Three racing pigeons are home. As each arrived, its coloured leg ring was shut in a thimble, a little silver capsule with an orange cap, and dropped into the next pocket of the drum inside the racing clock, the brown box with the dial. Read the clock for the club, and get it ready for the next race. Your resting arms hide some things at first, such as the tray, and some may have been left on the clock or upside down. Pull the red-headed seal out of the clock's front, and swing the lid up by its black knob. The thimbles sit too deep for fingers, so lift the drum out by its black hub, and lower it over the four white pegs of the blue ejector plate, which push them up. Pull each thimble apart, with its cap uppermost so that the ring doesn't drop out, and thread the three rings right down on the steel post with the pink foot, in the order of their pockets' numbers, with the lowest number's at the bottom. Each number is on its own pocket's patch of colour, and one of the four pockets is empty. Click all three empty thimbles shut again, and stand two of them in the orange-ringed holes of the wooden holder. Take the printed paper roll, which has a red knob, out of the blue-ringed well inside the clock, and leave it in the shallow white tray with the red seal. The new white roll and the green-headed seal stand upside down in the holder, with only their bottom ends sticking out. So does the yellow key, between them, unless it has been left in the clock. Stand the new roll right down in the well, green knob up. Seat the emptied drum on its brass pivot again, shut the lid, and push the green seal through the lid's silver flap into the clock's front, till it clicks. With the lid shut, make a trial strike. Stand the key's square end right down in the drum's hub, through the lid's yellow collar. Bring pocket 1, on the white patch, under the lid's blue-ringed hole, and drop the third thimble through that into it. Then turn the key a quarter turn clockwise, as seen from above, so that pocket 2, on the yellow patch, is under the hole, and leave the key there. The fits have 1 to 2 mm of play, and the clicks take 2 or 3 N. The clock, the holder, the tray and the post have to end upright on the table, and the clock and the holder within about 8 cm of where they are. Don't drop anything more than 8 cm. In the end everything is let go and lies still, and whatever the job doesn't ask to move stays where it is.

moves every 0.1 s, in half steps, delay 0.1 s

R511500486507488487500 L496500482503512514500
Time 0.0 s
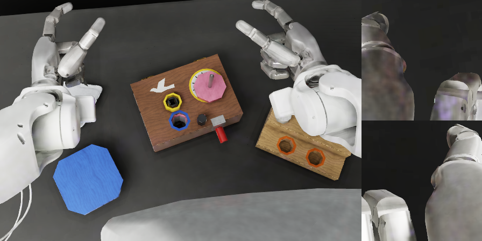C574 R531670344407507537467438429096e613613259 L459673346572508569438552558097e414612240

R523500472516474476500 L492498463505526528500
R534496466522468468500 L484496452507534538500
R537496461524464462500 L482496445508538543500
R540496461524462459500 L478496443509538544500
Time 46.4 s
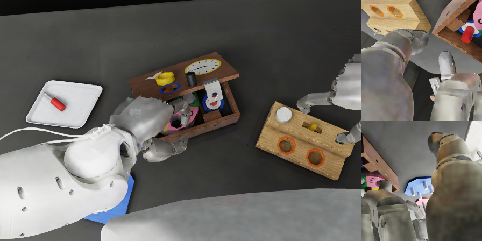C574 R565671300488599488572500431061e622565254 L503689300550587499501500600020e415604245

L497496514
L493494524
L491492525
L493492524
L491484528
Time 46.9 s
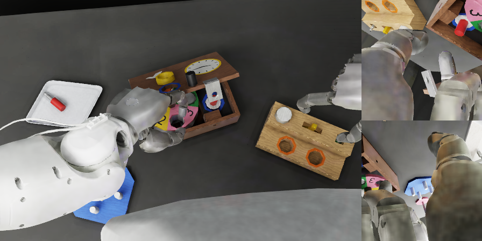C574 R565671300488599488572500431061e622565254 L502687304550586499501500600020e415603246

L487476532
L485476537
L484478538
L484482538
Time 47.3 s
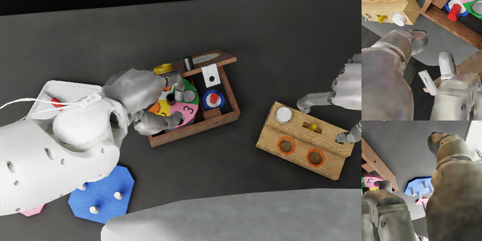C574 R565671300488599488572500431061e622565254 L499682312550586499502500600020e415601247

L485486537
L487492532
L488494528
L486494531
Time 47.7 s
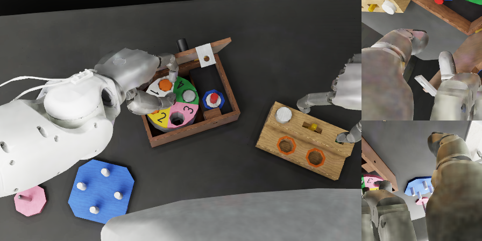C574 R565671300488599488572500431061e622565254 L496679320550586499501500600020e417600248

L484494538
L485498539
L485500539
L485502539
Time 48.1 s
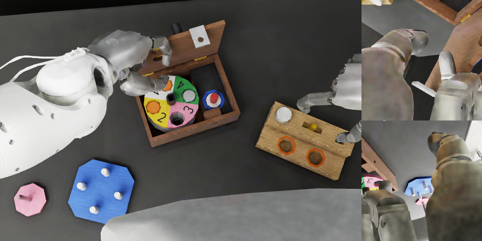C574 R565671300488599488572500431061e622565254 L493679329550587500501500600020e419600250

L487504538
L497504511
L506502486
L502502490
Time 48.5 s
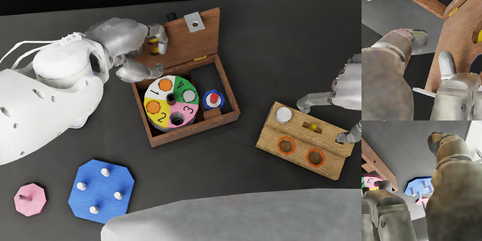C574 R565671300488599488572500431061e622565254 L493679331550586499501500600020e421601252

hold
hold
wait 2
L497488494501508507500
L493476487504514513500
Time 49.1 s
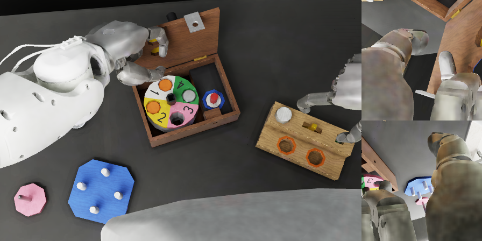C574 R565671300488599488572500431061e622565254 L492679330548588498504500600020e420599251

L489478483504520518500
L486486477504524524500
L485490470507532530513
L481496466508538534513
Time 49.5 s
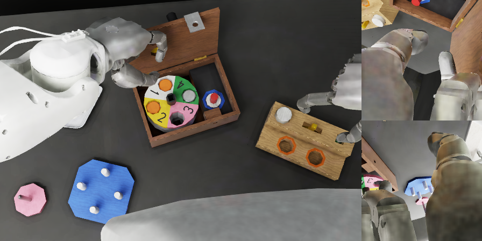C574 R565671300488599488572500431061e622565254 L489676324530595494523499597024e418592251

L479498464508540537516
L481498463508540537512
L483504466508538534513
L485512467507536533509
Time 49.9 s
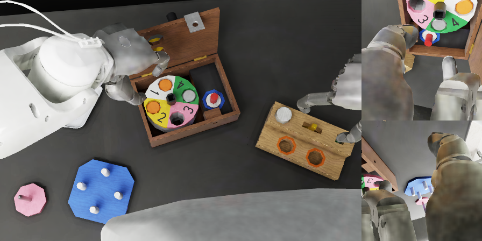C574 R565671300488599488572500431061e622565254 L484677315498600496554504584045e419585253

L490524476504526524500
L493534484503516514500
L497522491501508507500
L500504497
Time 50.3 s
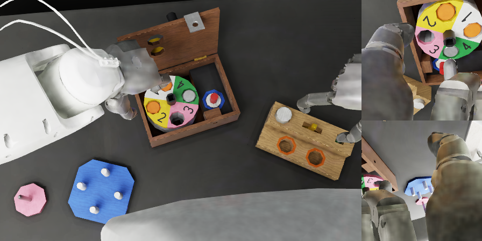C574 R565671300488599488572500431061e622565254 L483682312488599499562509578047e421583254

hold
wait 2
L514512509496492499496
L530524519494486497500
L548540526492480497490
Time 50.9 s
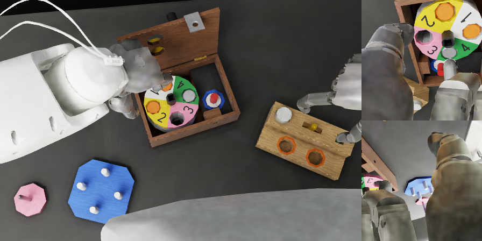C574 R565671300488599488572500431061e622565254 L487685316489599495556510583043e426588257

L558548533489476494491
L546544522492482494500
L528536512494488497500
L518536507496492499500
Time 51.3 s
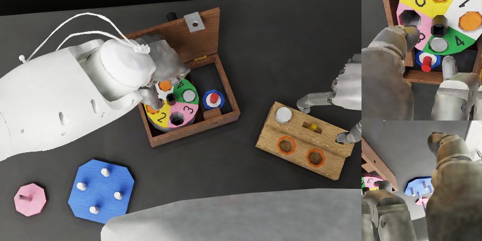C574 R565671300488599488572500431061e622565254 L495694321493599489545513588036e434595261

L516538504496494499500
L510522502
L506504497
hold
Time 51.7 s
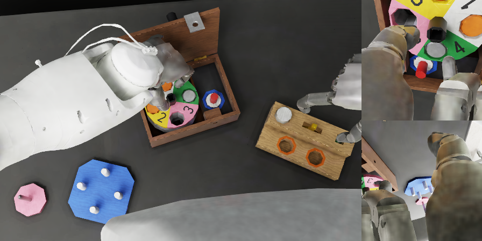C574 R565671300488599488572500431061e622565254 L496698321494599487543514589036e437599262

hold
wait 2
L501514501
L501528501
L503528497
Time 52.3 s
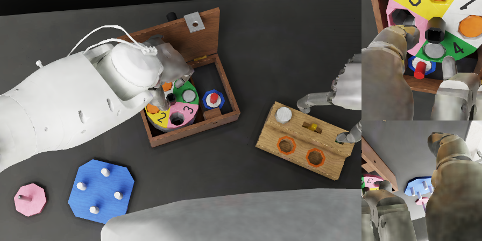C574 R565671300488599488572500431061e622565254 L496700322494599487543514589036e438600262

L501524499
L501524499
L501528499
L501516499
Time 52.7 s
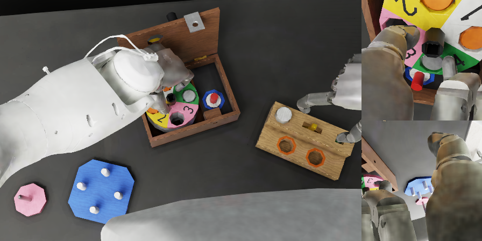C574 R565671300488599488572500431061e622565254 L496706322494599487543514589036e440604262

L503504497
L501502499500502500464
L501502499500502500464
L500502497500500500484
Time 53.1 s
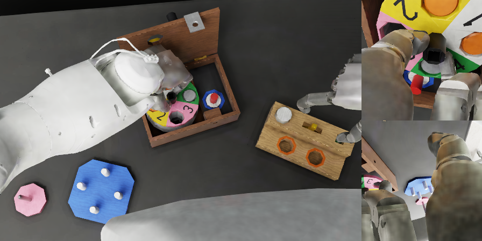C574 R565671300488599488572500431061e622565254 L496706322494599488543514589018e441604262

L500502497499500501484
L500502497499500501484
hold
hold
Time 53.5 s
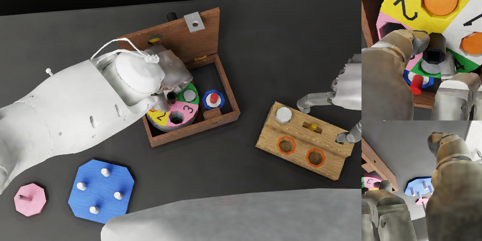C574 R565671300488599488572500431061e622565254 L497706322494599488543514589018e440603262

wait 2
L500482497
L500462497
L499454504
L500456506
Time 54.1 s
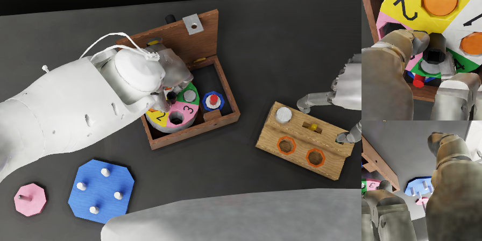C574 R565671300488599488572500431061e622565254 L497700321493599486543515589018e438600262

L499446504501502499490
L496434501
L489442494501508499490
L485458487503514500490
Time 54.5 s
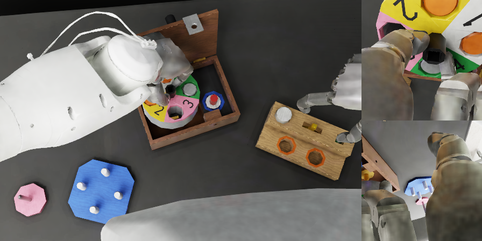C574 R565671300488599488572500431061e622565254 L496689319494599487547515587018e433593261

L473474473503514500490
L464484460501516499490
L443492436501520499490
L427494414503524500490
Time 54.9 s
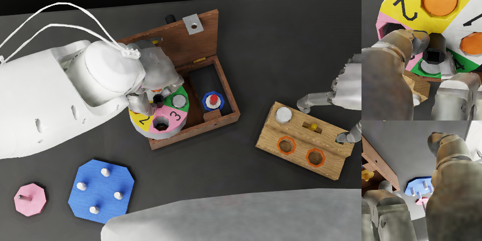C574 R565671300488599488572500431061e622565254 L488685309492599488558514580018e423587255

L419496409501526501490
L423496410501526499490
L423496410501526499490
L422496409501526499490
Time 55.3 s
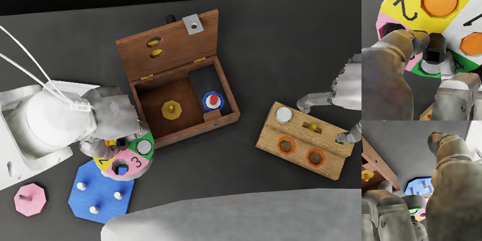C574 R565671300488599488572500431061e622565254 L470686287489599490574515566018e409582242

L444504434501520499490
L465514459501514499490
L478524474501514499490
L485534484501514499490e508504514
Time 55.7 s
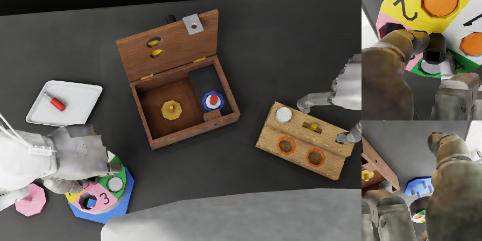C574 R565671300488599488572500431061e622565254 L461689276489599492582514556018e403581234

L494534491500510500490e515504524
L500530500
L501516501
hold
